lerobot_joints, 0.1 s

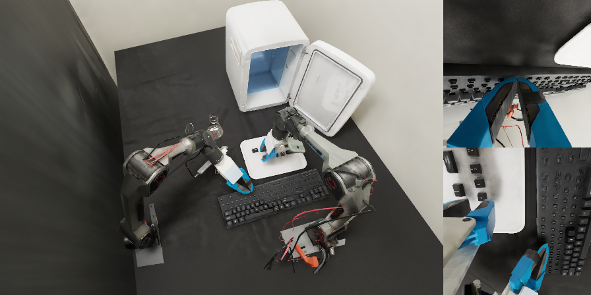R joints 8 99 -75 0 66 -116, 323 -153 44, 4 2 -100, -99 -14 -4, 28. L joints 35 114 -70 -51 61 93, 173 -76 31, -40 -56 -73, 64 -74 22, 0. Camera -135 26 955, 48 0 -88, -2 -100 -2
{"right_j1.pos": 7.6, "right_j2.pos": 98.9, "right_j3.pos": -74.8, "right_j4.pos": 0.0, "right_j5.pos": 66.5, "right_j6.pos": -115.8, "right_grip.pos": 20, "left_j1.pos": 35.2, "left_j2.pos": 113.7, "left_j3.pos": -69.9, "left_j4.pos": -51.3, "left_j5.pos": 61.5, "left_j6.pos": 92.5, "left_grip.pos": 0}

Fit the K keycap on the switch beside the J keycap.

{"right_j1.pos": 6.7, "right_j2.pos": 100.1, "right_j3.pos": -74.6, "right_j4.pos": -0.1, "right_j5.pos": 65.9, "right_j6.pos": -116.7, "right_grip.pos": 22, "left_j1.pos": 34.4, "left_j2.pos": 115.9, "left_j3.pos": -69.7, "left_j4.pos": -50.0, "left_j5.pos": 59.6, "left_j6.pos": 91.9, "left_grip.pos": 0}
